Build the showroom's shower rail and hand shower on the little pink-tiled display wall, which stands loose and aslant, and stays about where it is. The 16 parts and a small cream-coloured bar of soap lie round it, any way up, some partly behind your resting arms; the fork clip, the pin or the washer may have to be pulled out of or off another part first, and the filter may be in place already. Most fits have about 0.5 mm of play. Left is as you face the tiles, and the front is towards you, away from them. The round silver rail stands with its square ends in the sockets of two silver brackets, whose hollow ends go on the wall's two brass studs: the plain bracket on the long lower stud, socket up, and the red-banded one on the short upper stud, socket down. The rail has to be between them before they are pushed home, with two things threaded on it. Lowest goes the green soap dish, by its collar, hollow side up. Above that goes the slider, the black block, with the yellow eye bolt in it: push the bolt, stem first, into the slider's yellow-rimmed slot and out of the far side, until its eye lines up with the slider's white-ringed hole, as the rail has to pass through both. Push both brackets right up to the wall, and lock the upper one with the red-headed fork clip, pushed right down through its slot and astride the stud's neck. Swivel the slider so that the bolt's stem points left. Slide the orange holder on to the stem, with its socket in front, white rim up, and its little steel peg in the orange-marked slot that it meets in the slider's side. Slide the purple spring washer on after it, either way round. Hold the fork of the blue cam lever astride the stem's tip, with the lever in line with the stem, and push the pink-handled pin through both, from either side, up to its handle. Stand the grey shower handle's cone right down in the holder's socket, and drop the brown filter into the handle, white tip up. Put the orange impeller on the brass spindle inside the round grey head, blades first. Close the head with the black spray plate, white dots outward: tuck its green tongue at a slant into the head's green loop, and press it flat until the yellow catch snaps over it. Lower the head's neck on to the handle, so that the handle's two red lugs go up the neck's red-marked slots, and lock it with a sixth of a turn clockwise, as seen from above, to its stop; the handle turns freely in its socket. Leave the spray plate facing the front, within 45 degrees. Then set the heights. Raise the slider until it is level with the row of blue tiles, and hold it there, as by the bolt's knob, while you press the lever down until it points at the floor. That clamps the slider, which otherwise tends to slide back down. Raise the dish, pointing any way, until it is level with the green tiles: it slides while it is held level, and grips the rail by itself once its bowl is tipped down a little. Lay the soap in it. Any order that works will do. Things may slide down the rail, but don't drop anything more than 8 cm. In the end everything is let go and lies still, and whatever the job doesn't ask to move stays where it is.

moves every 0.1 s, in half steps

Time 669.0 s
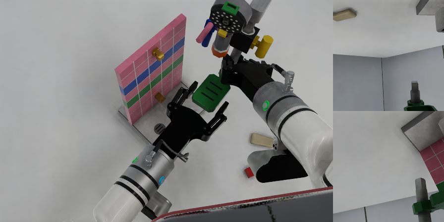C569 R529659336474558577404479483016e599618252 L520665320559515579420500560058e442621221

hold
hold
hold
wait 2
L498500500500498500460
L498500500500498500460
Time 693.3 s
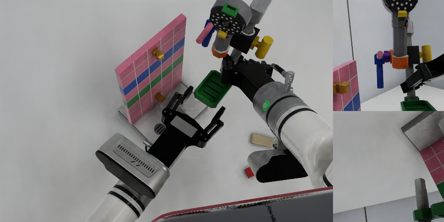C569 R529659336474558577404479484016e599618252 L518661316558517580581500442058e432616228

L493500493
L491500492
L493498493
L493498495
L493500495e499502480
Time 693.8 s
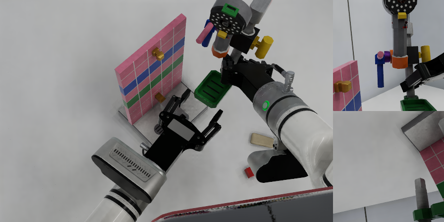C569 R529659336474558577404479484016e599618252 L516660314558517580581500442058e431616226

L493500495e499502480
L495500493
L499498496
L497500495
L495502495
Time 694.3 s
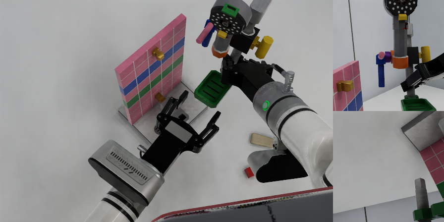C569 R529659336474558577404479484016e599618252 L515660313557517580581500442058e431616223

L495502493
L495500495
L497498495
L495498495e501502484
L495500495e501502484
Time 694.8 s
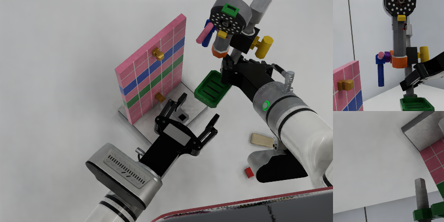C569 R529659336474558577404479484016e599618252 L515660312557517580581500442058e430616222

L495502495
hold
hold
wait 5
L491504494501500504500
L482510489503500509500
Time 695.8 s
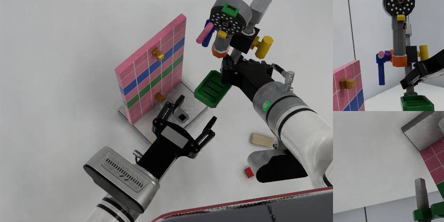C569 R529659336474558577404479484016e599618252 L513661311557517580581502442058e430616220

L481512491503498509500
L481512491505498509500
L480512488505498509500
L481514491503498509500
R498500498500496500490e512492510 L481516493502498511500
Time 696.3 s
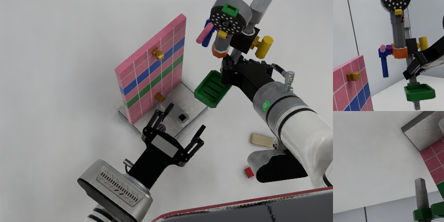C569 R529659336474558577404478483016e600618253 L509663308555519582582510443058e429615217

R497502495502492500490e523488510 L477516490504498513500
R497500495502492498490 L479514492504498511500e504500476
R497502493502490498490 L479516494504498511500e508502477
R495502493502486500490 L479520492504498513500
R499504494502488500490 L485518493502498511500
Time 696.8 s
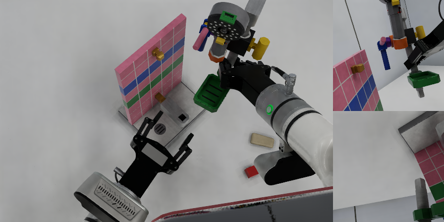C569 R527659335467556576406479474016e605615254 L504667306552521583581521445058e429615212

R501504492502488500490 L482516497504498511500
R496504489504486501490 L480518497506498513500
R497504491502488498490e519490493 L484516497502498511500
R497506491502488498490 L484514497502498511500
R496506489502484500490 L480516497504498513500
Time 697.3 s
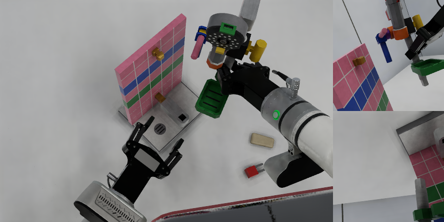C569 R525659333457553573410480462016e610612253 L500671305548523584578531446058e430615210

R500506490502486500490 L482516497504498511500
R502508490502486498490 L484516497504498511500
R496508489504482499490 L482518497504498513500
R495506491502484500490 L484516497502498511500
R497508491502484498490 L482516497504498511500
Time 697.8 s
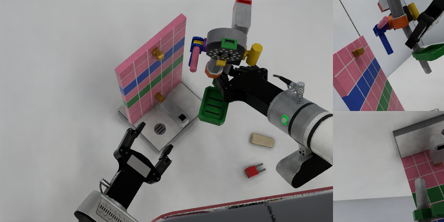C569 R524660330447551568416481449016e616608254 L495675304545525586575541449058e431615208

R494508489504480499490 L480518497504498515500
R496506489504484499490 L484516497502498512500
R495508491502484498490 L487514496502498511500
R490510488502480500490 L481518495504498513500
R495508491504482501490e512488504 L483516495502498511500
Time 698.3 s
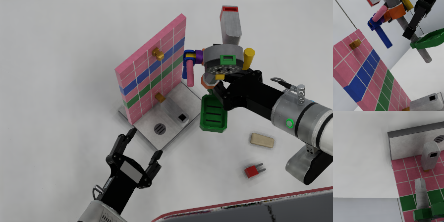C569 R521661327436549560426484435016e619604256 L491679303541528587571551451058e432616206

R493508491504480499490 L492506499
R489510490504476499490
R486510489506472499490
R486512489506472501490
R486512489506472501490
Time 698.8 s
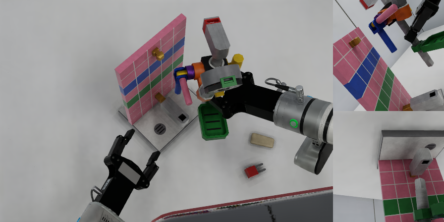C569 R517664324424546546443488419016e620601260 L490679302540528587570552451058e432616206

R485512491506472499490
R483510493504474499490
R485510495504476501490
R490506498502484500490
R490506498502488500490
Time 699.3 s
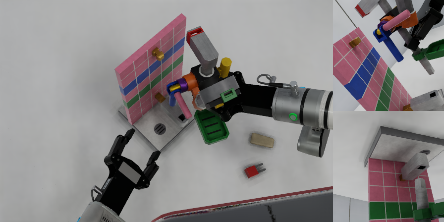C569 R514666322416544532461493408016e617600267 L490679303540528587570552451058e432616206

R485506495502484502490
R488506498502486502490e483496528
R488502500502488502490e483494528
R490504500500488502490
R491506503500490500490
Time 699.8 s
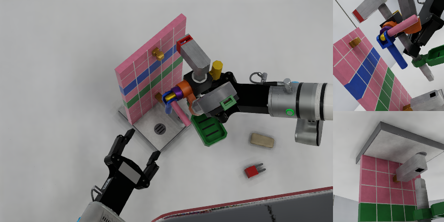C569 R511669321413543522473496404016e613600272 L490679303540528587570552451058e432616206

R490502498500492500490
R490500498500492502490
R492502501500492502490
R492502501500494500490
R492500501500494500490
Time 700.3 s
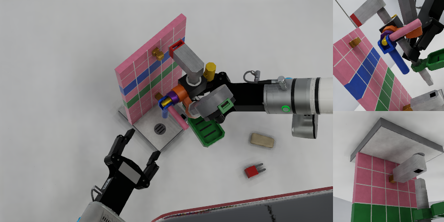C569 R509670321411543516481498402016e609600275 L490679303540528587570552451058e432616206

R494500501500494502490
R495502503500496502490
R494500501500496502490
R493498503500496502490
R495498503500496502490
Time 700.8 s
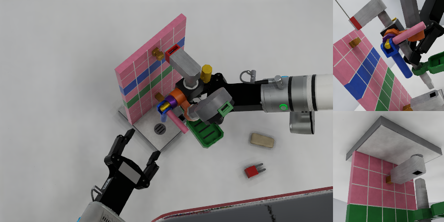C569 R508671320411543512487499401016e606601277 L490679303540528587570552451058e432616206

R495498503500496502490
R493498503
R495496505500498502490
R495496503
R497498506500498500490
